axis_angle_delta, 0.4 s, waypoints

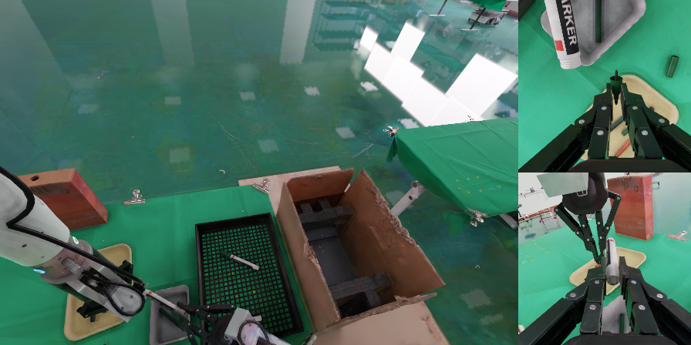R 339 49 206, 58 81 -8, 79 -58 -21, 13. L 398 182 149, -4 -4 -100, -77 64 0, 10. Camera 221 -57 778, 63 -18 -75, -19 -98 7

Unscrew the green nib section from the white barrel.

right position: 0.0 0.0 0.0; rotation: 0.58 0.81 -0.09 32.4; gripper: 0.0
left position: -2.9 1.9 -4.8; rotation: 0.25 -0.24 -0.94 5.1; gripper: 0.0
